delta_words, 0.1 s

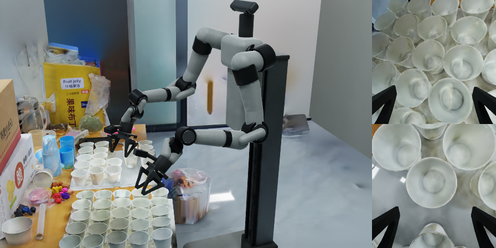R -289 738 1663, -26 91 -33, -80 -1 60, 83. L -155 709 1287, -64 64 -42, -35 24 91, 87. Base. Camera 832, 0 34 94, 100 0 0

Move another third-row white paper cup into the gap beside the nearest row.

R left 7 up 2 near 11 tipaway 0 open 1 L right 0 open 1
